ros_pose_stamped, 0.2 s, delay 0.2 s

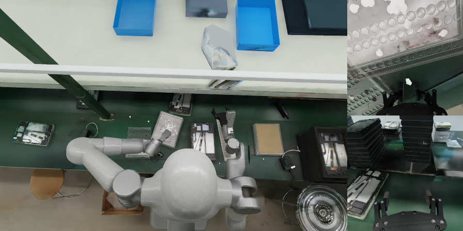R 459 -217 198, 95 15 -29, 16 -99 1, 71. L 197 168 24, 0 0 -100, -51 -86 0, 21. Camera 61 46 1282, 30 2 -95, 4 -100 -1
right_pose: {position: {x: 0.4590, y: -0.2172, z: 0.1979}, orientation: {x: -0.801, y: -0.066, z: -0.594, w: 0.042}}
right_gripper: {position: 0.0706}
left_pose: {position: {x: 0.1972, y: 0.1680, z: 0.0243}, orientation: {x: -0.965, y: 0.262, z: 0.000, w: 0.001}}
left_gripper: {position: 0.0213}

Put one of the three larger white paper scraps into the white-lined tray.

left_pose: {position: {x: 0.1956, y: 0.1678, z: 0.0156}, orientation: {x: -0.965, y: 0.263, z: 0.002, w: 0.000}}
left_gripper: {position: 0.0219}
